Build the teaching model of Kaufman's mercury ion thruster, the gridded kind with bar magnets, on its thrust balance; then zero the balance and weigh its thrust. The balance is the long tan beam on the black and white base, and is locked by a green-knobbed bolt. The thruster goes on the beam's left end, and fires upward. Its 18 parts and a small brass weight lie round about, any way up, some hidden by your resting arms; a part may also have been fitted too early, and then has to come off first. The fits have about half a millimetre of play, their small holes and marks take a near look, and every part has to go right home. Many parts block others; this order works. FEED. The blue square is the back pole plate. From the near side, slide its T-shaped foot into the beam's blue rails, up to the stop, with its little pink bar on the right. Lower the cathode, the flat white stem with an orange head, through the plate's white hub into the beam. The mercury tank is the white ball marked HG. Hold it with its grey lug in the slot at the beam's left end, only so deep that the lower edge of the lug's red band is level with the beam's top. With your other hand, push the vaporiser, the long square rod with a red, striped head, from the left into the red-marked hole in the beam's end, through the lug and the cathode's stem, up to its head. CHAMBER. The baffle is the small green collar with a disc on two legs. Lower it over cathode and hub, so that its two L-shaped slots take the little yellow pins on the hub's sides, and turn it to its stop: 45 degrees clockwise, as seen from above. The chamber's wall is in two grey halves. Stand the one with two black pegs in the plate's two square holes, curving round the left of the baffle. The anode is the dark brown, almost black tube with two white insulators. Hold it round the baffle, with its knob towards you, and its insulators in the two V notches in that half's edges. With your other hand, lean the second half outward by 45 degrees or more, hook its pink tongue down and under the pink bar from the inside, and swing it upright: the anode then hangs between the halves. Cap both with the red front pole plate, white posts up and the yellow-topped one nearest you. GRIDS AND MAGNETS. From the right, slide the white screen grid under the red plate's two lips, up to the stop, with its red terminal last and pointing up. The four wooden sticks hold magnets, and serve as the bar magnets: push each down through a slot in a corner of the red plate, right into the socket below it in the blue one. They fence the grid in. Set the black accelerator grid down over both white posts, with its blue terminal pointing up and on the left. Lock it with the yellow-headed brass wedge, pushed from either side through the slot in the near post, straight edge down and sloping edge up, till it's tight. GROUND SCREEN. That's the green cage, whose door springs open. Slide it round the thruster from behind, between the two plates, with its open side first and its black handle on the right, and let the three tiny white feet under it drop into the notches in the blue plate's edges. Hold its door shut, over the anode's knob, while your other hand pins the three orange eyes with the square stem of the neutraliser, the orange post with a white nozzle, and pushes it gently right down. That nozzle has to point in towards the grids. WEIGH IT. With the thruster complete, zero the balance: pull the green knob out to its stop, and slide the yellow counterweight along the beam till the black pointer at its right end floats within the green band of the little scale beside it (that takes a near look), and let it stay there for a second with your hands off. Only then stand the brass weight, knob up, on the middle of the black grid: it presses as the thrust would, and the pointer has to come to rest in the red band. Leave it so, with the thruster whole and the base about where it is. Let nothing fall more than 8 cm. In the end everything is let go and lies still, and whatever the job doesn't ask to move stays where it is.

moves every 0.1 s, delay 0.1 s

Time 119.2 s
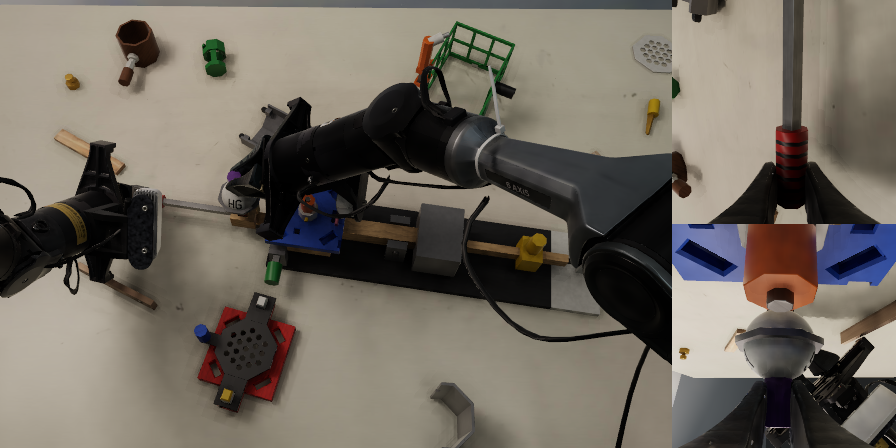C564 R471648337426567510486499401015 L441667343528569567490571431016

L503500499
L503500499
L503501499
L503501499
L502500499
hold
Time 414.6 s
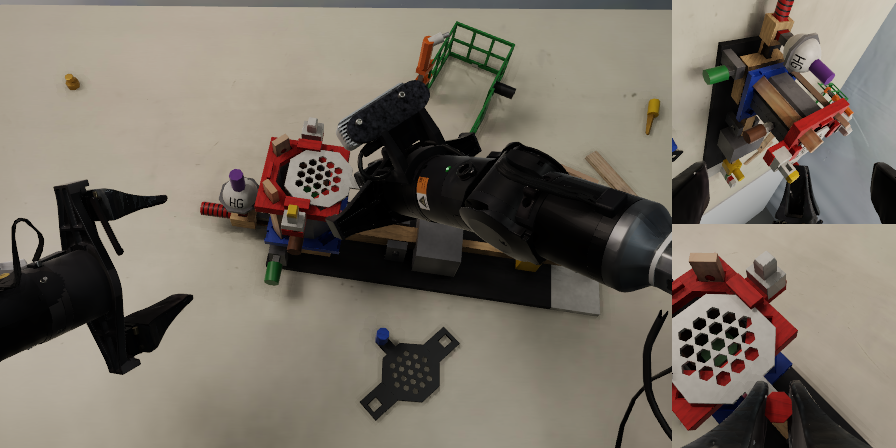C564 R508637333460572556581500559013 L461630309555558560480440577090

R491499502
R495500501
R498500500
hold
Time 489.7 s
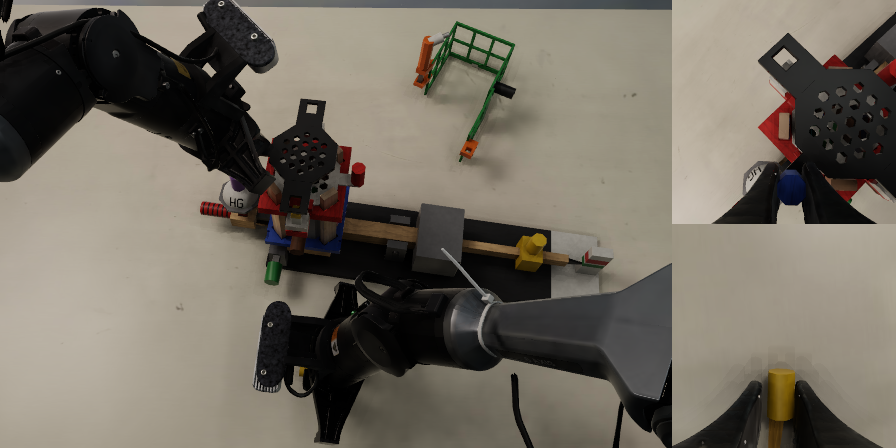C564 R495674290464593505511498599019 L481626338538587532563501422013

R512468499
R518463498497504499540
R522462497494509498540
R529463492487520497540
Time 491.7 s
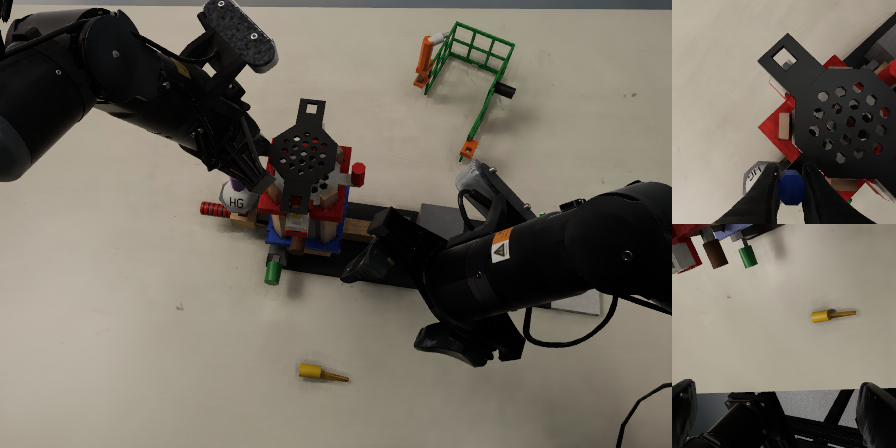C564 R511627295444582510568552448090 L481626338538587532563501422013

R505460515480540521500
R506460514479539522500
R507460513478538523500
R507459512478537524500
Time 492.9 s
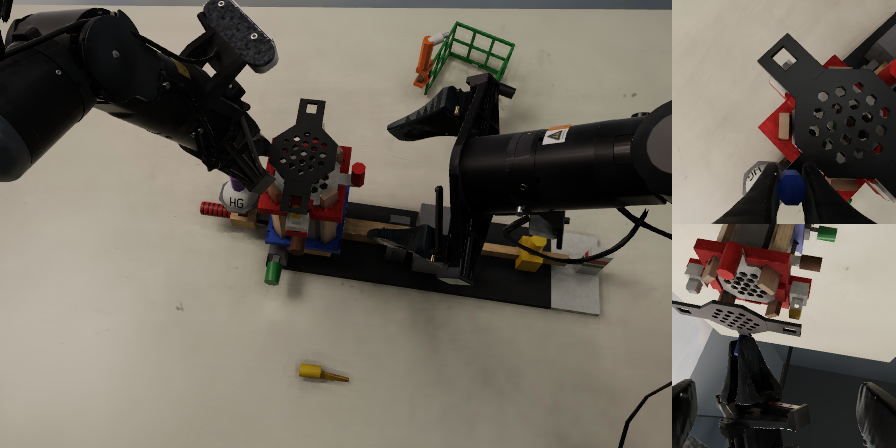C564 R509612318428565525486521403090 L481626338538587532563501422013

R491522538509491497500
R496509523507495499500
R498500513504497500500
R499495507
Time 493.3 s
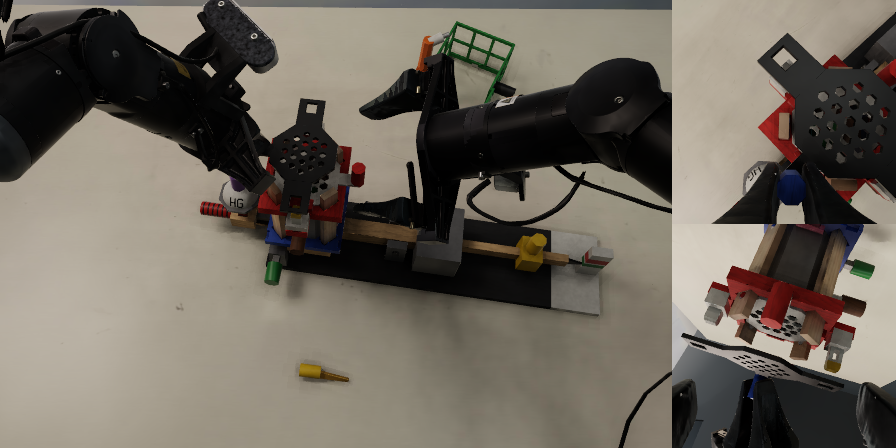C564 R506621328429567522497528404090 L481626338538587532563501422013

R499494504
R500495503
R500496502
R500496502
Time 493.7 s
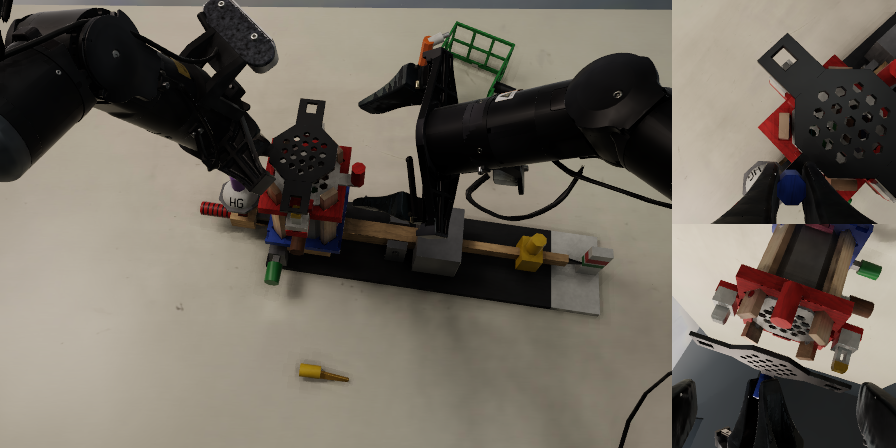C564 R506620330428566523497529404090 L481626338538587532563501422014

R500498501
hold
hold
hold
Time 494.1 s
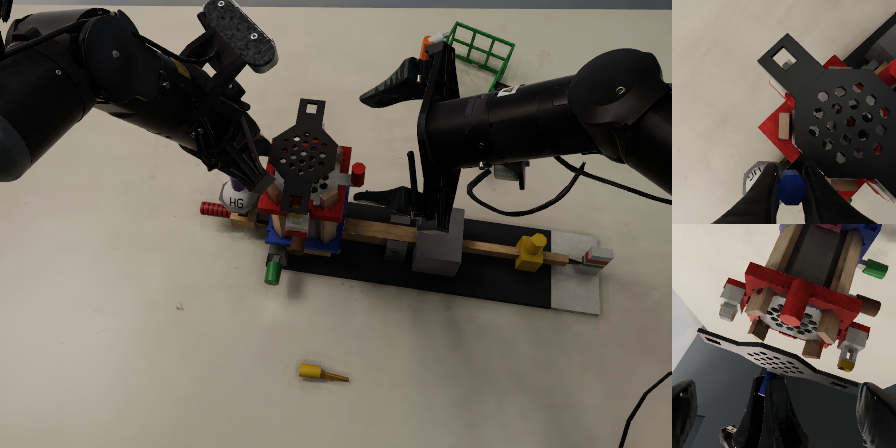C564 R506620331428566523496530405090 L481626338538587532563501422014

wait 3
L502501499
L503503498500501501490
L502504499
L502506499
L502506499
L502506500
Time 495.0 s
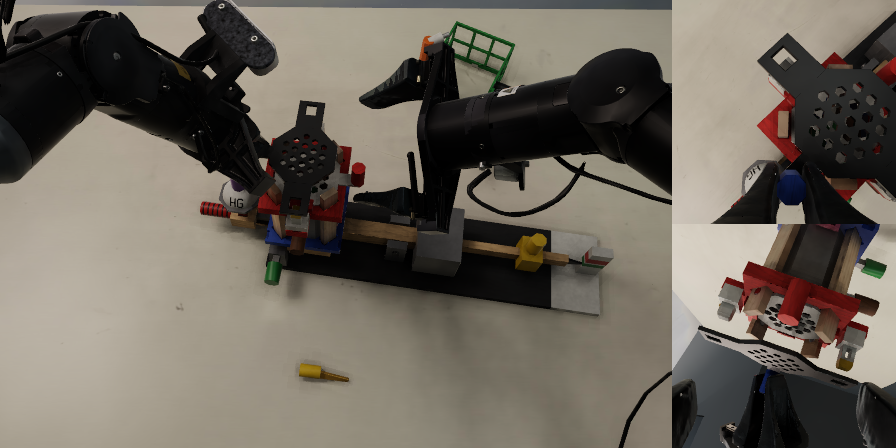C564 R506620330428566523497530405090 L481626338538587532563501422014

L502504500
L502503500
L502503500
L502503500
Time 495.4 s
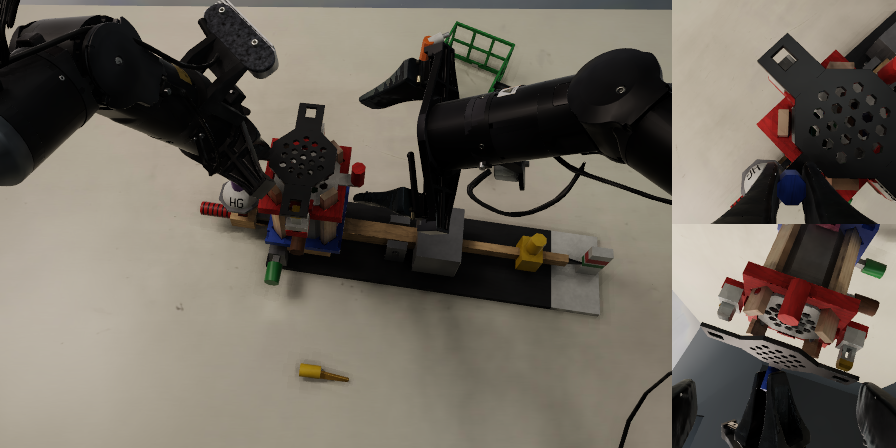C564 R506620330428566523497530405090 L481627338538587532563501422014

L502503500
L502502500
L501502500
hold
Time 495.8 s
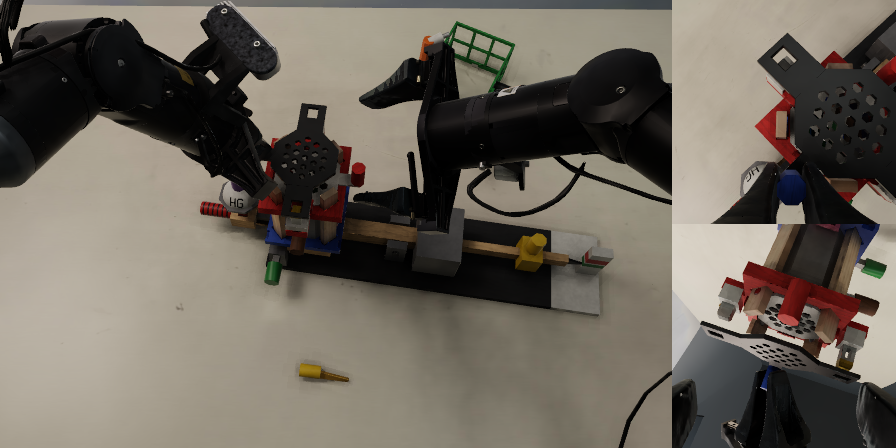C564 R506620330428566523497530405090 L481627337538587532563502422014

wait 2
L499503501
L498504501
L498504501
L498504501
L498504501
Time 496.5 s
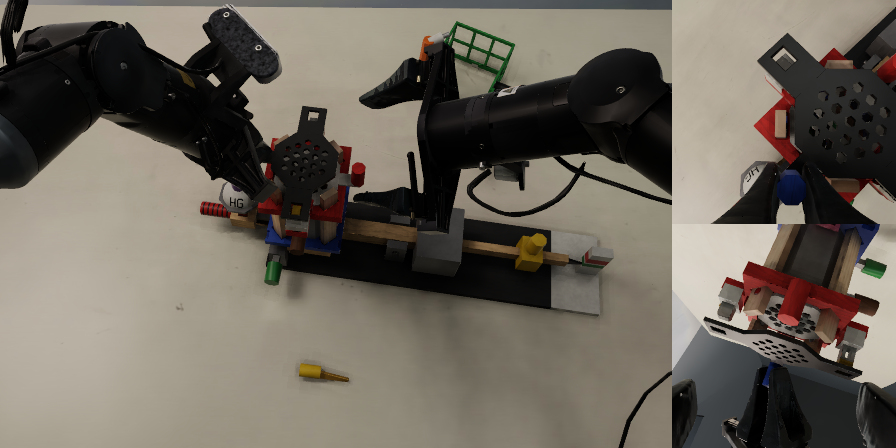C564 R506620330428566523497530405090 L481628337538587532562502421014

L498504502
L499503501
L499503501
L499502501
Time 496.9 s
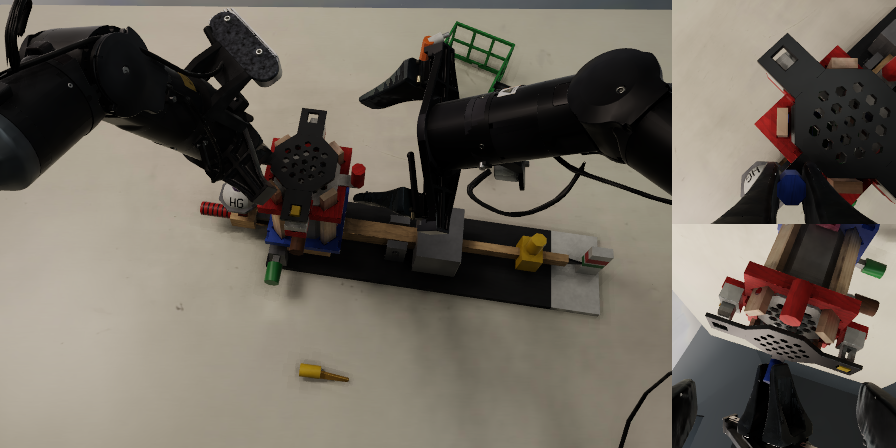C564 R506620330428566523497530405090 L481629338537587532562503421014

L499501501
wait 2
L499501501
L500501501499500500490
L500502501
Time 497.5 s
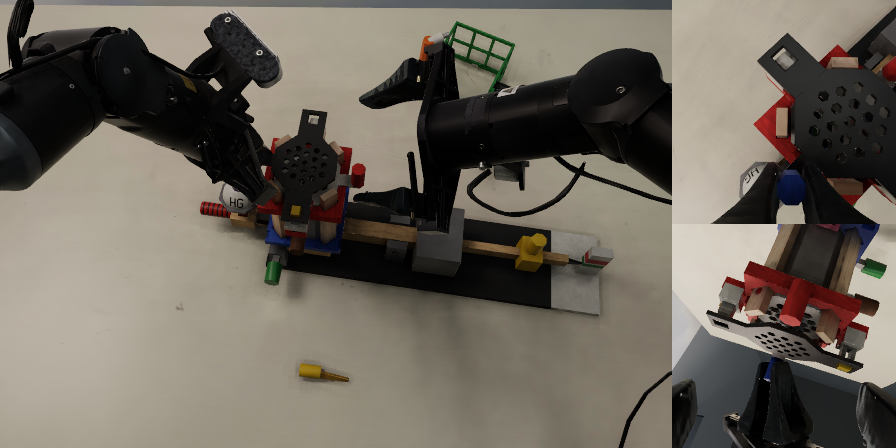C564 R506620330428566523497530405090 L481630338538587532562502421014

hold
L500501500
L500501500
hold
L500501501
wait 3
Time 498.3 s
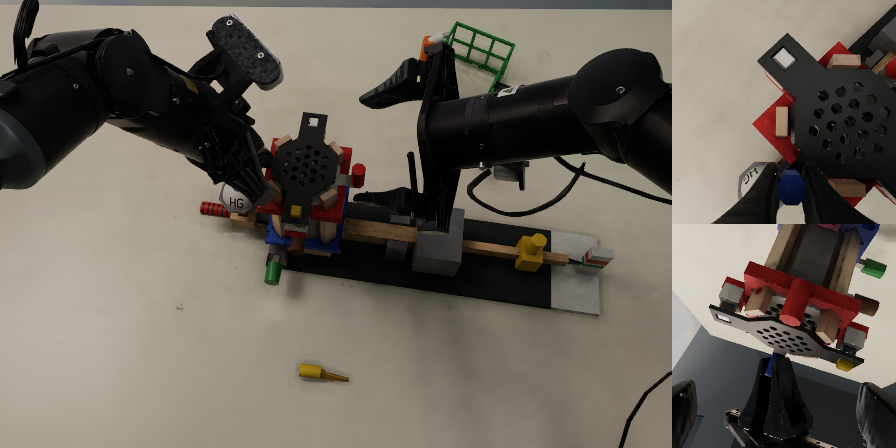C564 R506620330428566523497530405090 L481631338538587531562502421014

hold
L501502500
L502504499500501501490
L502505499
L500506500
L501505500
L501505500
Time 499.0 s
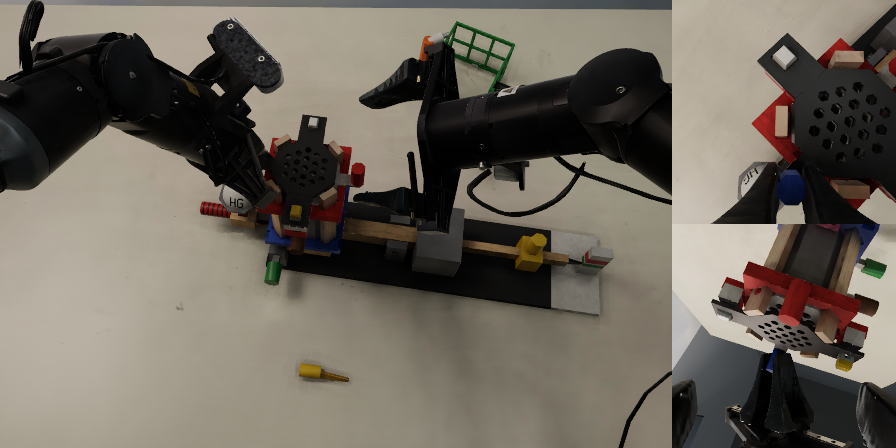C564 R506620330428566523497530405090 L481632338537587531562502421014

L501504500
L501503499
L501502499
L501502499
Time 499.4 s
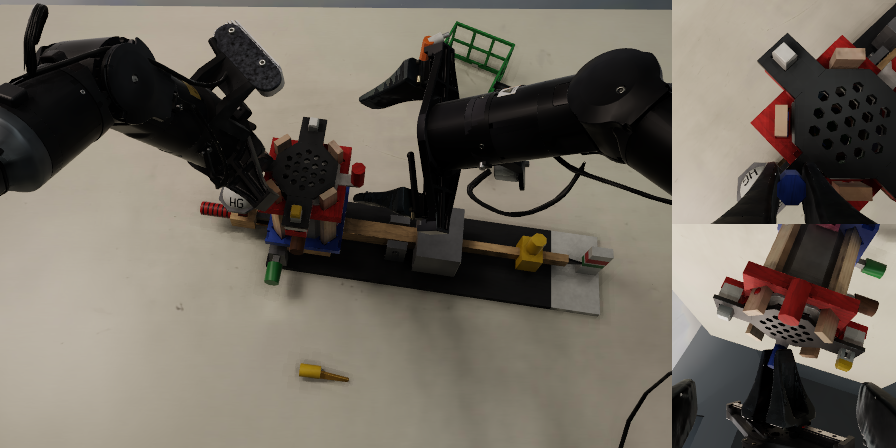C564 R506620330428566523497530405090 L481633338537587531562502421014

hold
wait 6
R500499500500500500460
R500499500500500500460
R501502500499501501460
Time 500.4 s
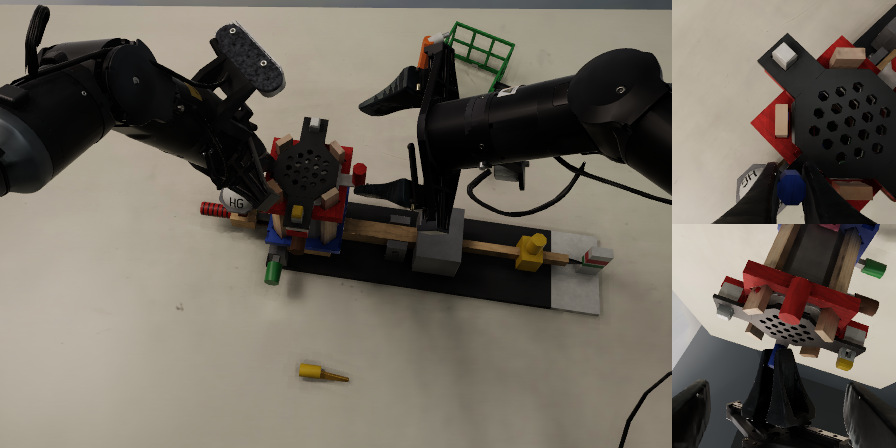C564 R506620330428566523497530405065 L482633338537587532561502421014

R503505500497501503460
R506511500494501505460
R509518499491501506475
R510522498489501508495
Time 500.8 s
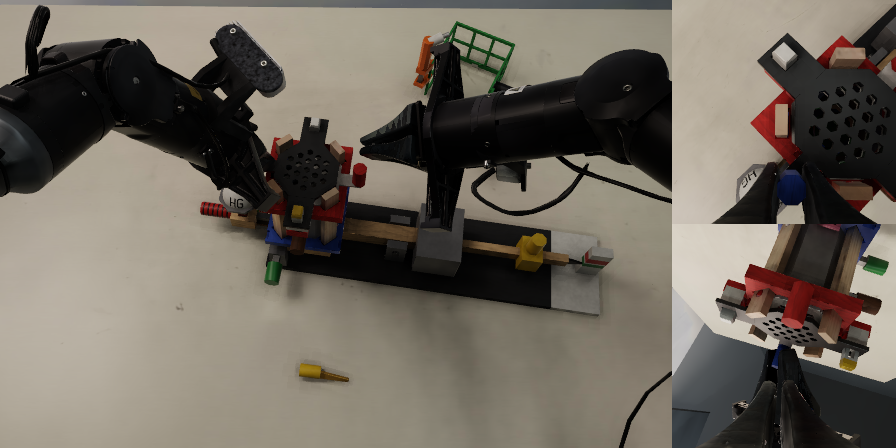C564 R507621331426564522494526404003 L482633338537587532561502421014

R511522497489501509500
R511522497488501509500
R511521498488501509500
R509520498489501509500
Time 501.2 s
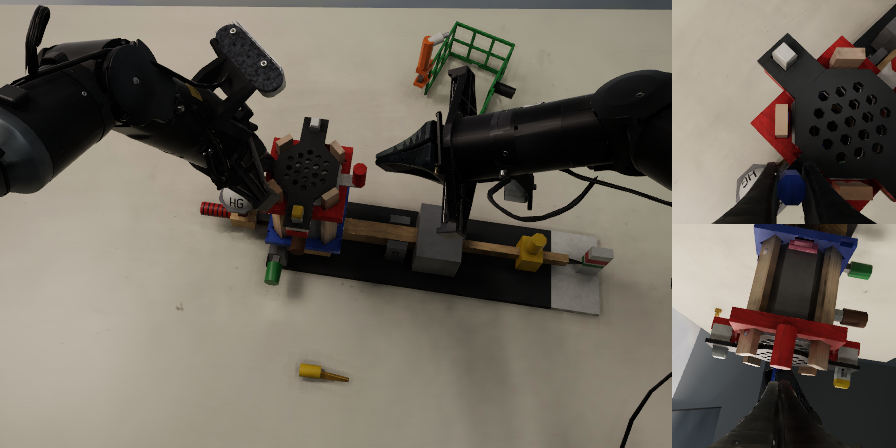C564 R511628332421559516490513401000 L482633338537587532561502421013

R508519497490501509500
R501516497492500507500
R496513497494500505500
R491510497496499503500
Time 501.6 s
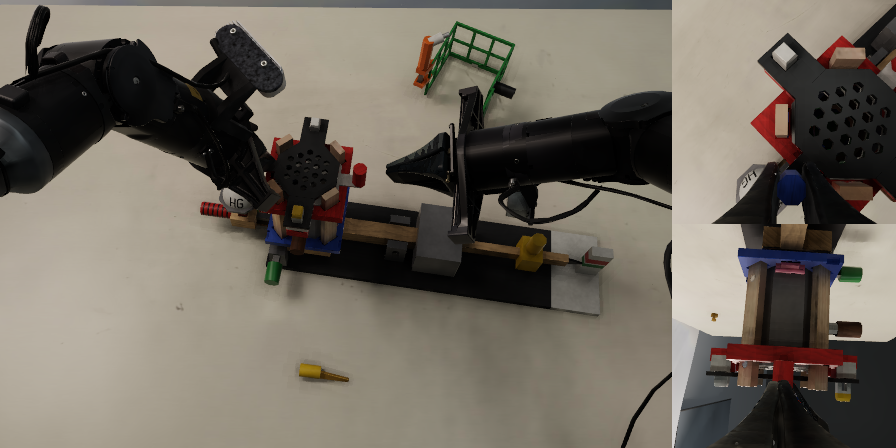C564 R513633332416554512488502401000 L482633338537587532561502421013

R489509497498499502500
R490507496
R491506496
R494505497
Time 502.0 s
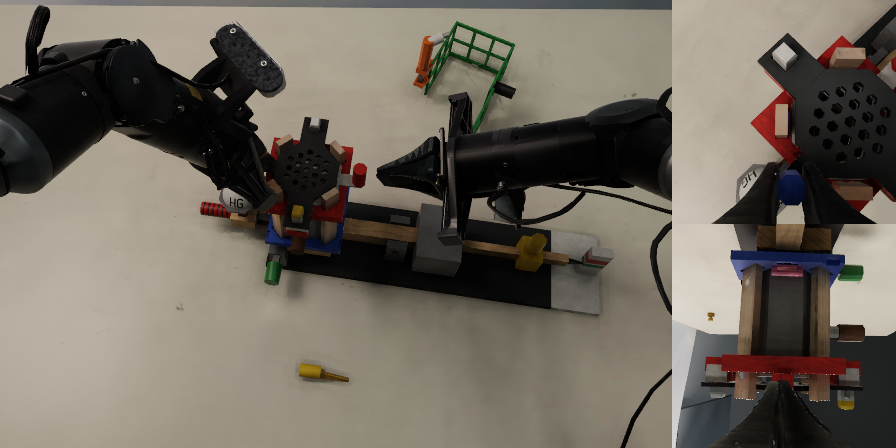C564 R511635332415552511488500401000 L482633338537587532561502421013

R497505498
R499504498
R499504498
R499504498
R499504498
R500503498
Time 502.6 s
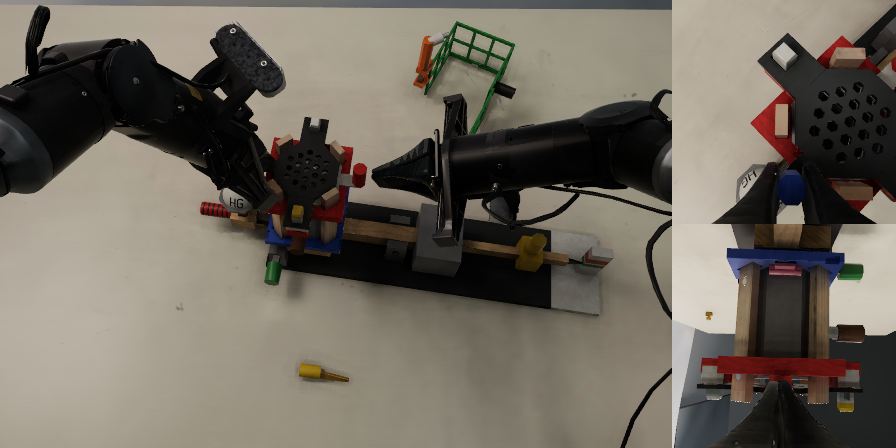C564 R510636332415552510488500401000 L482633338537587532561502421013

R500502498
hold
hold
hold
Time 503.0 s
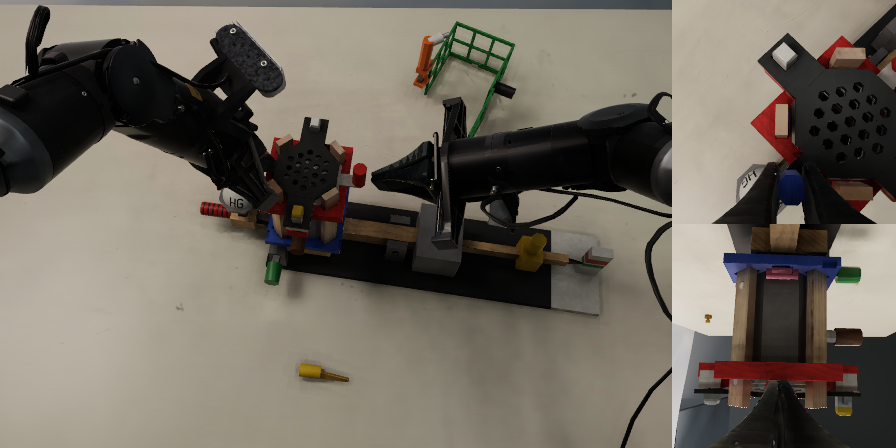C564 R510636332415552510488500401000 L482633338537587532561502421013

hold
R499500500
hold
R497500501
R496500501
R496500501
R496499502
R496499503
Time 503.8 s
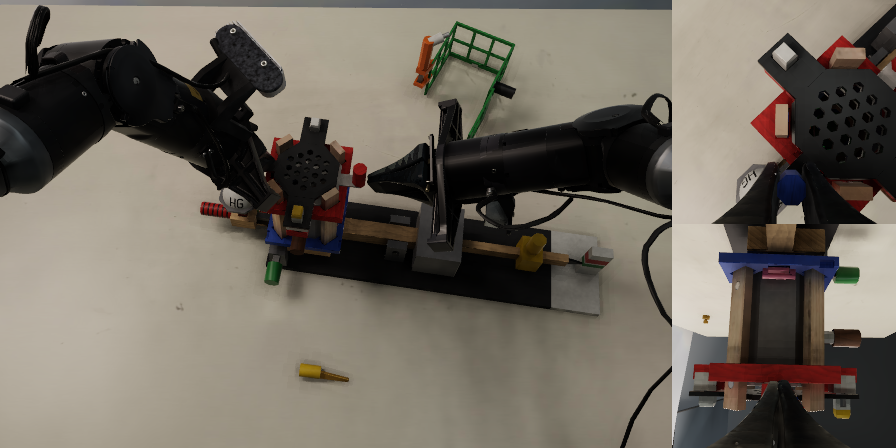C564 R509637331415552510488500401000 L482633338537587532561502421013

R497499503
R498498503
R498497503
R499497504
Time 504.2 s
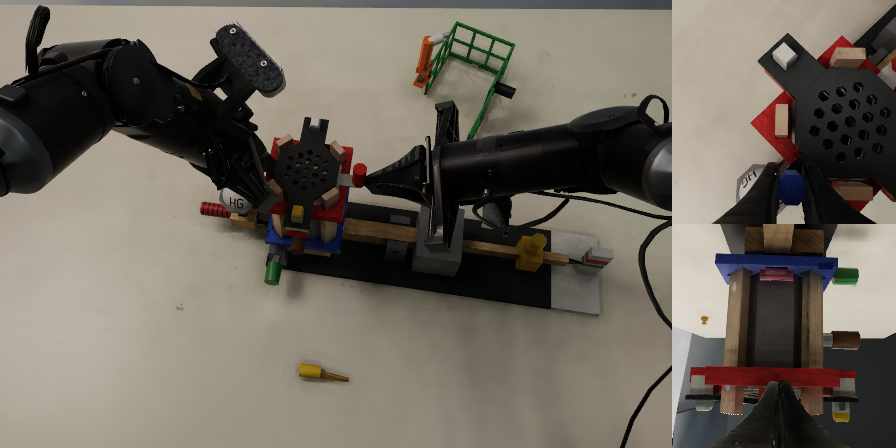C564 R508637331415552510488500401000 L482633338537587532561502421013

R499497504
R499497503
R500498502
hold
hold
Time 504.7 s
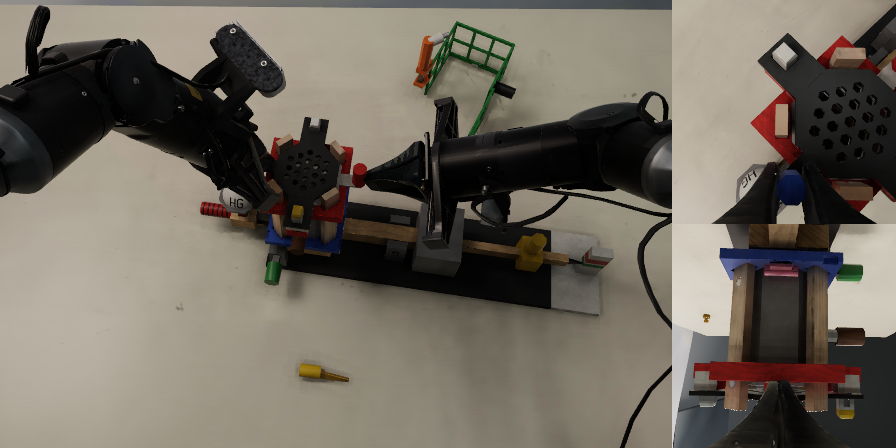C564 R508636332415552510488500401000 L482633338537587532561502421013

hold
hold
R499501499
R499500499
R498500500
R498500500
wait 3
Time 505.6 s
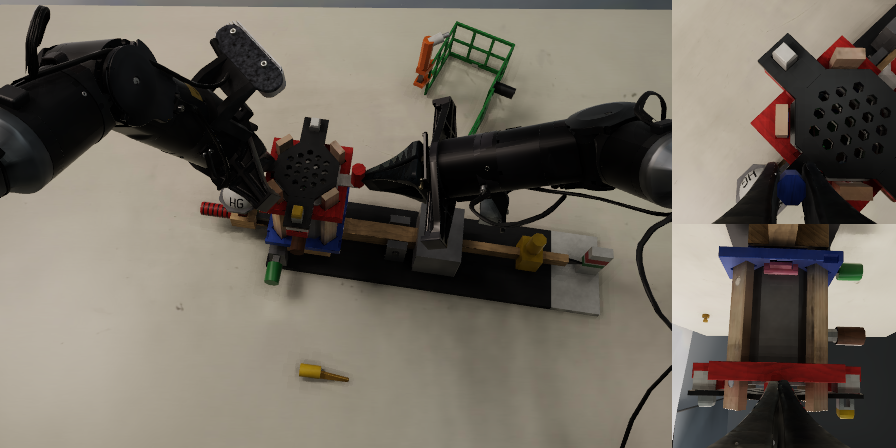C564 R507636332415552510488500401000 L482633338537587532561502421013

hold
R499500501
R498500501
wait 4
L500500500500500500515
L500500500500500500515
L500499500500500500511
L501494503
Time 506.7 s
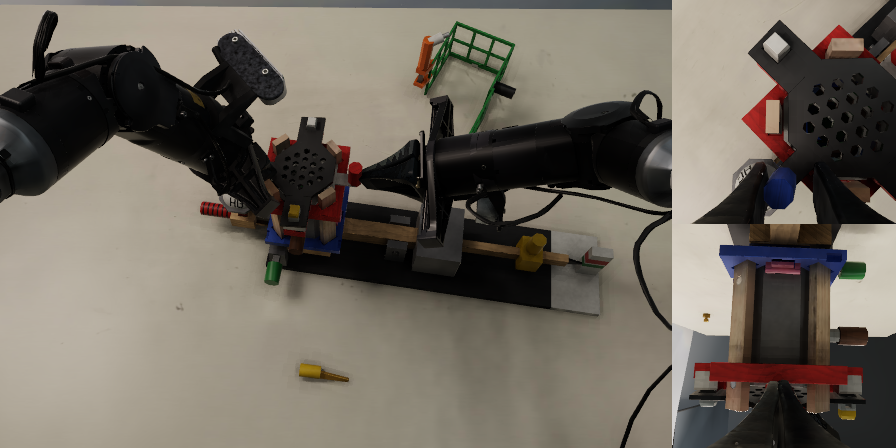C564 R507636332415552510488500401000 L481636337536588530561502421026

L501492504
L501492504
L501493504
L501488503
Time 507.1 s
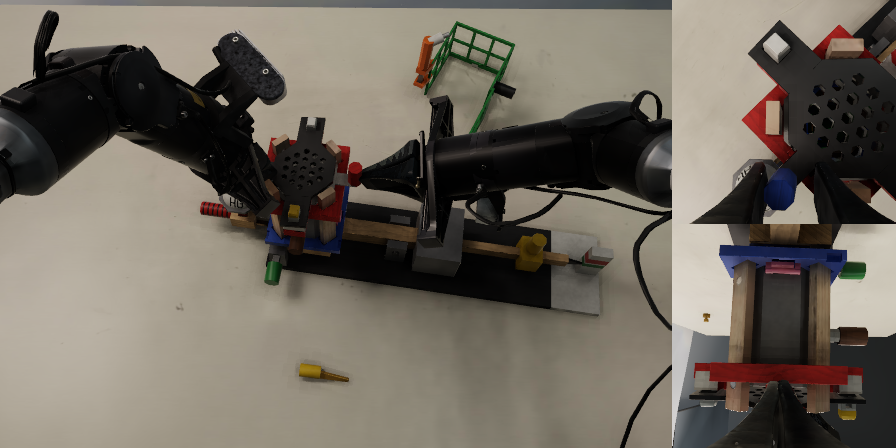C564 R507636332415552510488500401000 L481635337536588530561502421027

L500484501
L502476498499499498500
L503469495497498497500
L515466484490494491513
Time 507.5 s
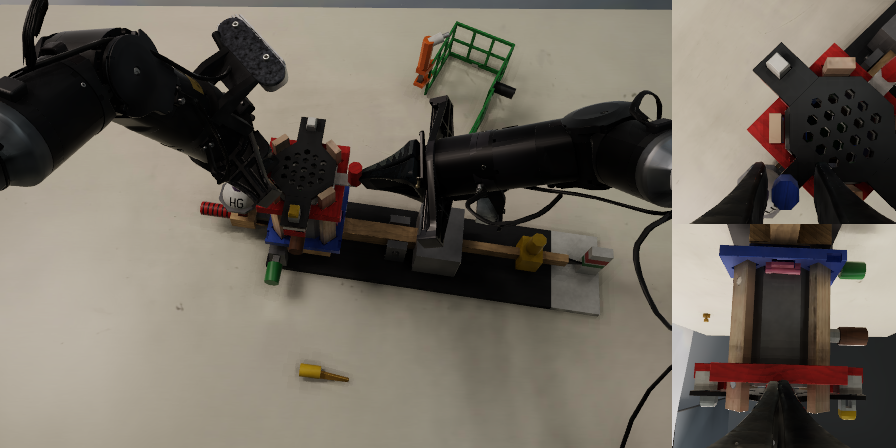C564 R507636332415552510488500401000 L482630338538588530561501421027

L525467474483490486513
L534472460478492486507
L538475452476495486500
L528485448487507496500
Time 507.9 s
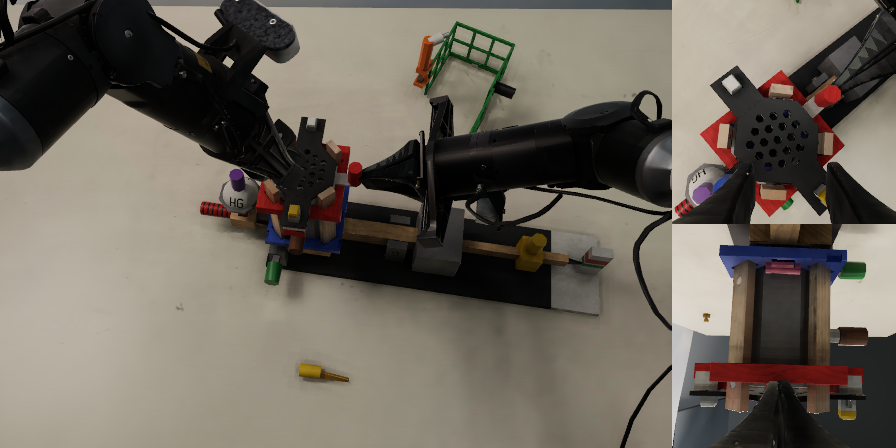C564 R507636332415552510488500401000 L490621330546587519566481427040

L517494448498518504500
L505501452510528511500
L495509455516534516500
L489512459519537517500
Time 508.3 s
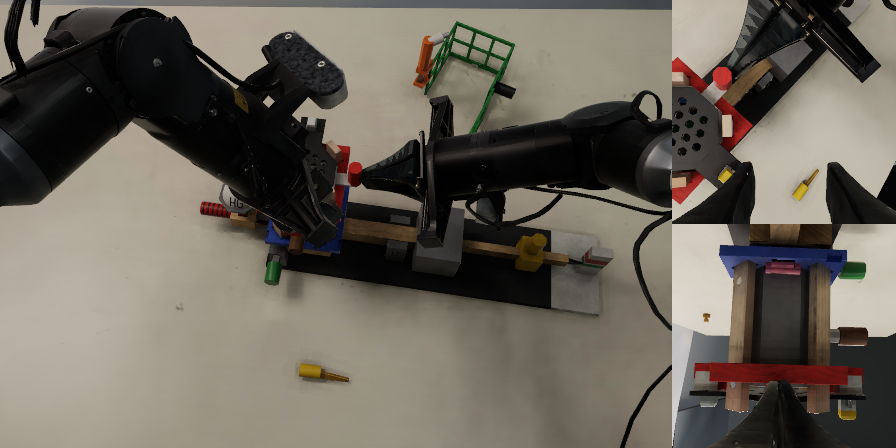C564 R507636332415552510488500401000 L497618314546588509551482416040

L486512462520538517500
L484510466520538517500
L483508470521539517500
L482508474520538516500
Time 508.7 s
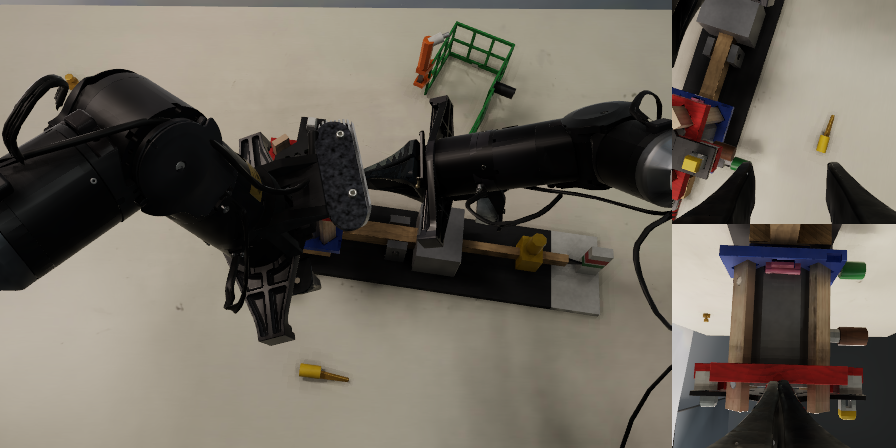C564 R507636332415552510488500401000 L495621301533594512511509401040

L481508477520537516500
R506500499 L488519483513529515500
R511501499 L494528489508520514500
R519497496 L503548495498504513500
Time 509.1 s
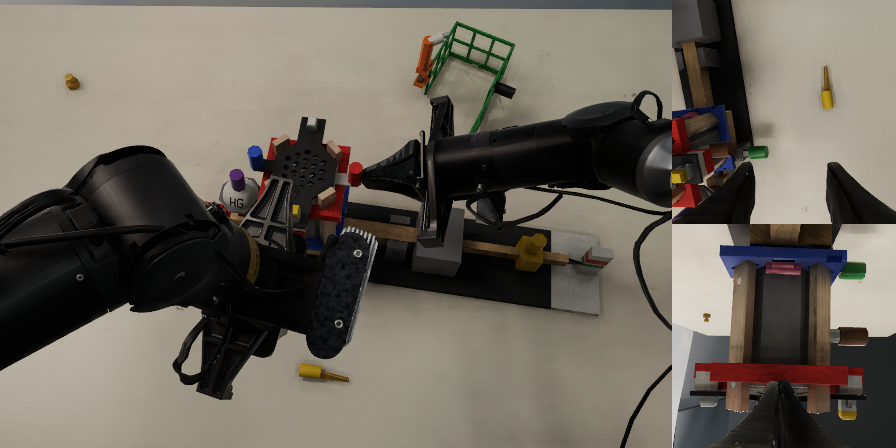C564 R507637332415552510488500401000 L491624293523596518470525408040

R524493494499500500500 L510564499491492512500
R520483491496503501540 L510574499487483511500
R515474490492506502540 L507576497486479511500
R506474486483512505540 L503562495489481509500
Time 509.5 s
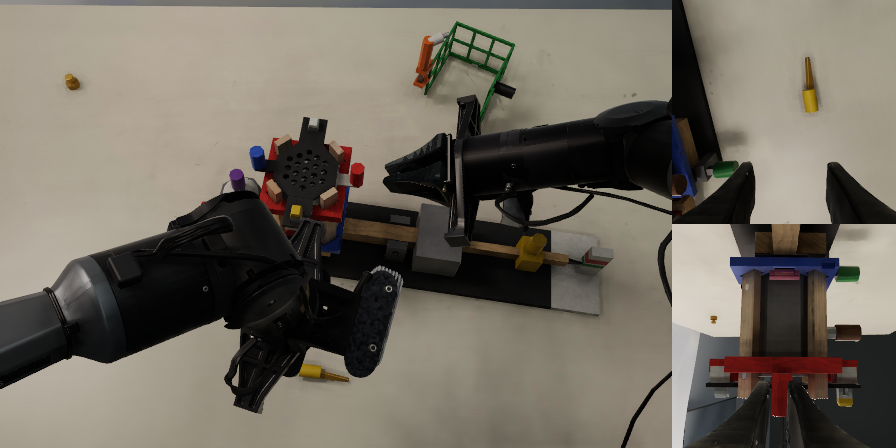C564 R513634332415552511485497401022 L493644293509599511472513405040

R501478483476517507540 L500548494491484507500
R499487484476517507540 L498528496495490504500
R499493489480515506528 L498514497497495502500
R499496495489510504511 L497507498498497501500
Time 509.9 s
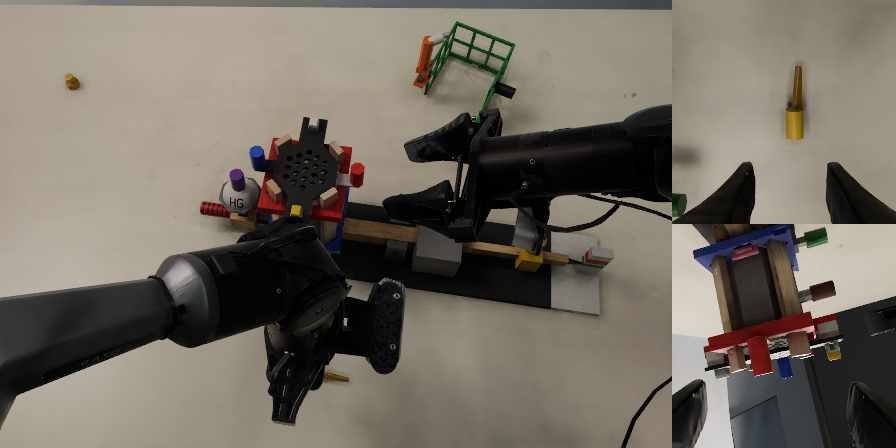C564 R515628327415550513470472409083 L494658292501600503486503401040

R500497499495506502500 L497505498
R501497501499503501500 L497505498
R501497501 L497505499
R501498501 L497504499
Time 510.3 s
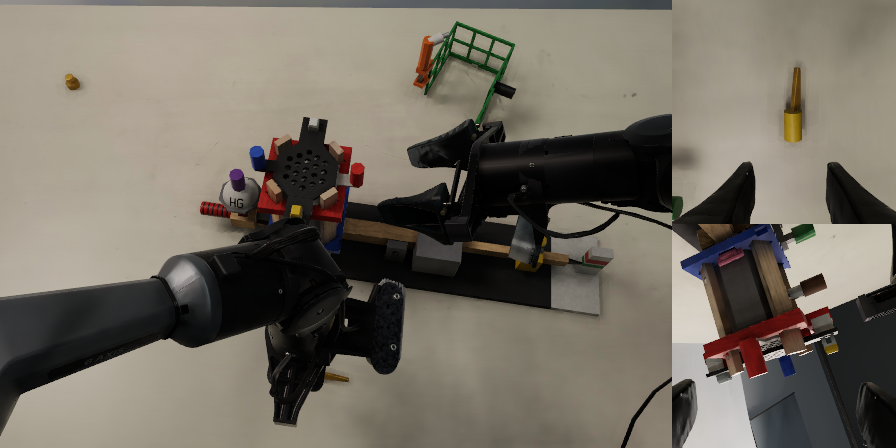C564 R514627326414550514466466413090 L494658291501600502486502401040

R500498501 L498502499
R500498501
hold
hold
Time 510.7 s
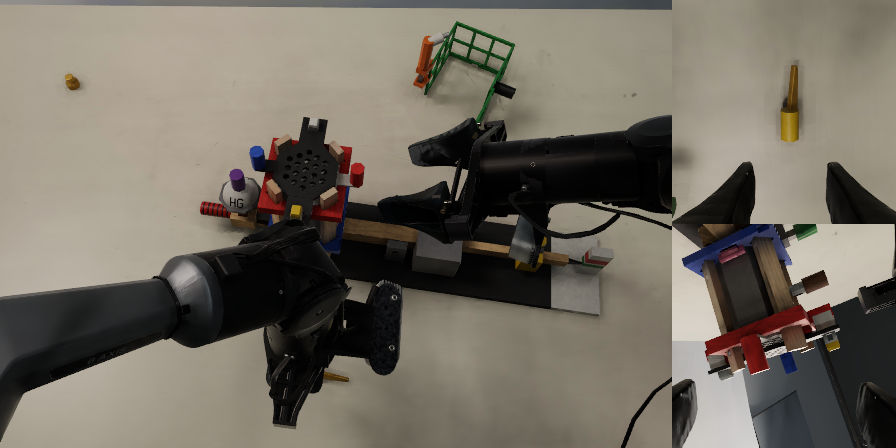C564 R514627327414549516465466413090 L493659291500600501488501401040

hold
hold
L501506499
L502512499
L502523499
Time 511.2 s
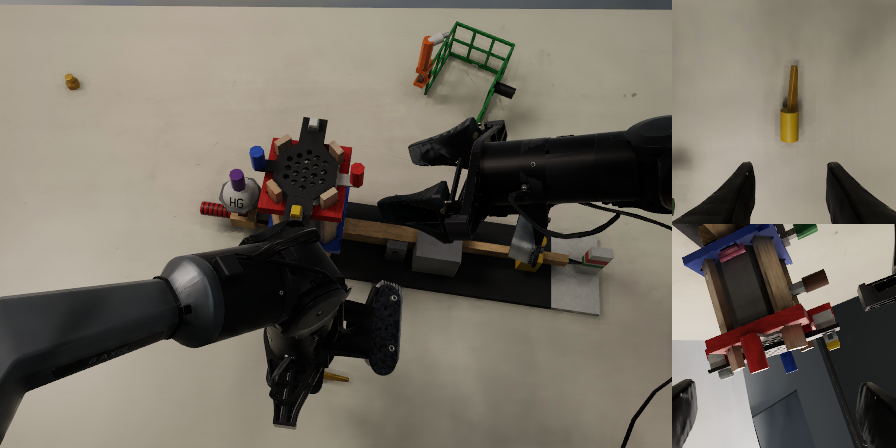C564 R514627327414549516464466413090 L493660291500600501488501401040

L502531500501499501500
L502532500
L502529500
L502520500
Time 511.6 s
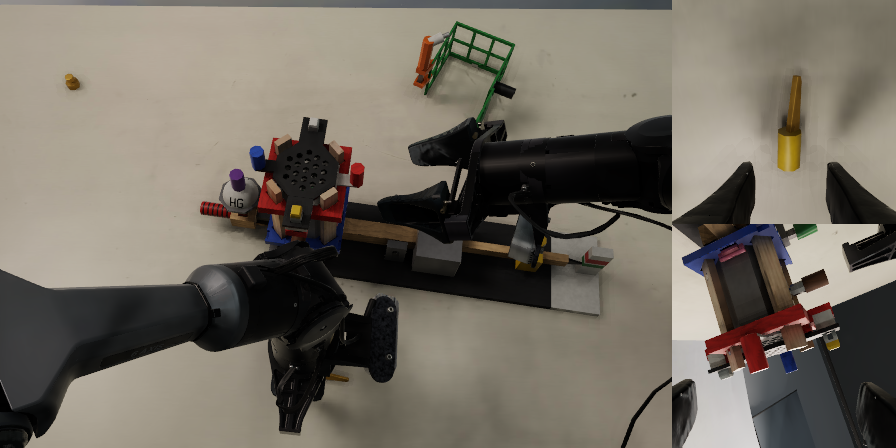C564 R514627327414549516464466413090 L493670291499600501490501400040

L502513500
L502506500
L502503500
L501501499501502500483
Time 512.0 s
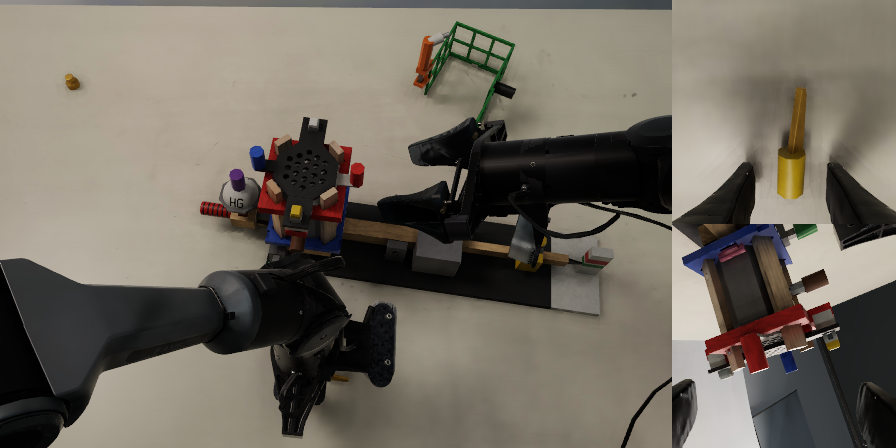C564 R514627327414549516464466413090 L493674291499600501491501400040

L501500499500502500483
L501500499500502500491
hold
hold
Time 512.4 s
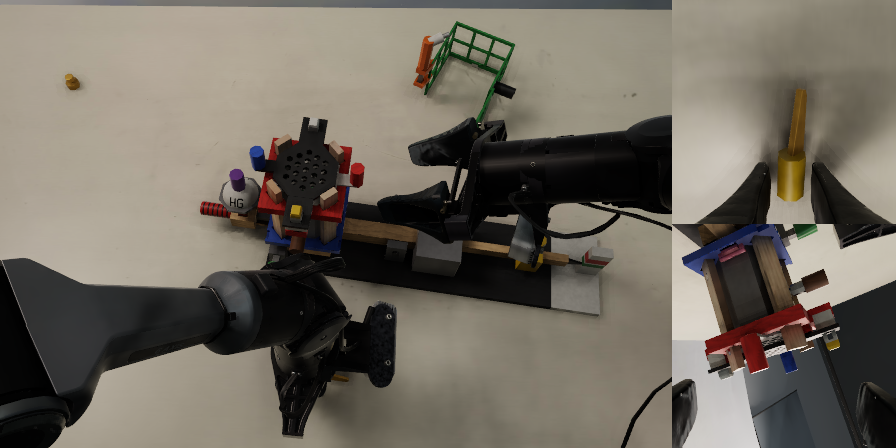C564 R514627327414549516464466413090 L494674291499600501491501400024

hold
L500500500500501500477
L500499500500501500477
L500500500500501500488
L500500500500500500488
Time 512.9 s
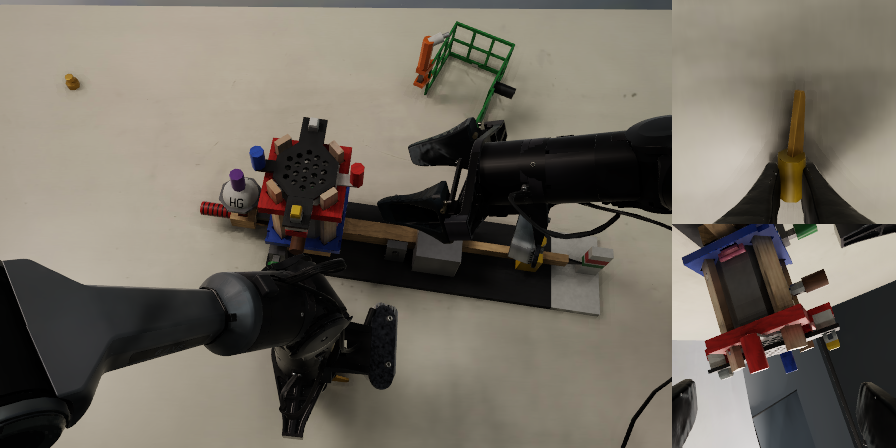C564 R514627327414549516464466413090 L494674291499600501490501401013

L500500500500500500488
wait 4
L500494500
L500489501
L500479501
L500468502
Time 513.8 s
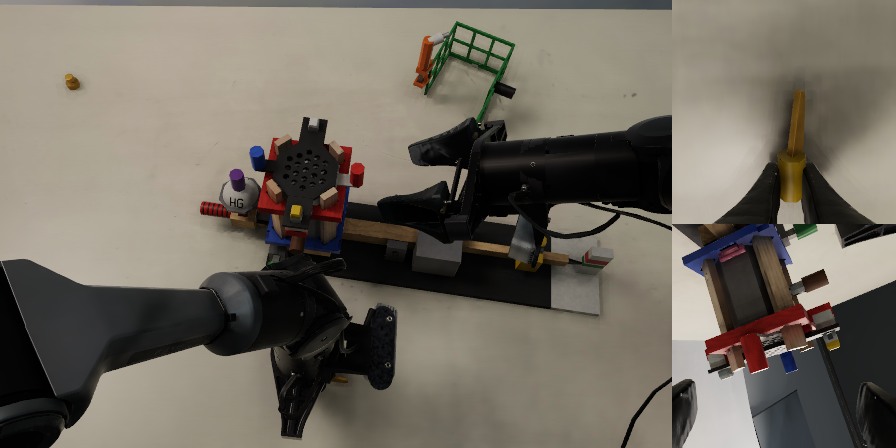C564 R514627327414549516464466413090 L493674290499600501490501401013

L494459506504501499490
L486455510507502499490
L473453515511504500490
L463452518514505501490
